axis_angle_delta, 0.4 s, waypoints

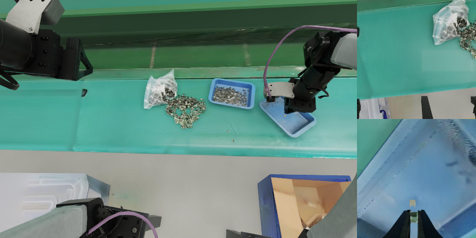R 405 -264 39, -1 0 -100, 99 -13 -1, 6. L 271 281 317, 48 3 -88, 1 -100 -2, 90. Camera 57 0 559, 46 14 -88, 16 -98 -8

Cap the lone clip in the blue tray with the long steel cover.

right position: -0.3 -0.4 -1.0; rotation: -0.96 0.14 -0.26 0.2; gripper: 0.3
left position: 0.0 0.0 0.0
